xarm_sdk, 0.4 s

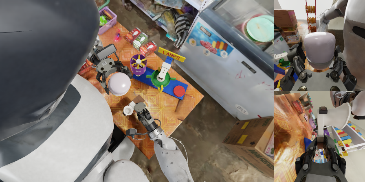R 229 -82 178, 17 98 11, 28 -16 95, 20. L 210 -10 392, -13 -99 0, -99 13 5, 95. Camera 128 -177 925, 20 19 -96, 71 -71 1
right.set_servo_cartesian([228.6, -81.6, 177.8, 83.2, -17.7, 172.4])
right.set_gripper_position(141)
left.set_servo_cartesian([209.9, -9.7, 392.2, 94.4, -86.9, -11.7])
left.set_gripper_position(671)

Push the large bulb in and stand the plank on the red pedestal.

right.set_servo_cartesian([228.7, -81.6, 177.8, 83.2, -17.7, 172.4])
right.set_gripper_position(0)
left.set_servo_cartesian([206.5, -64.2, 384.5, 70.9, -78.4, 16.2])
left.set_gripper_position(603)
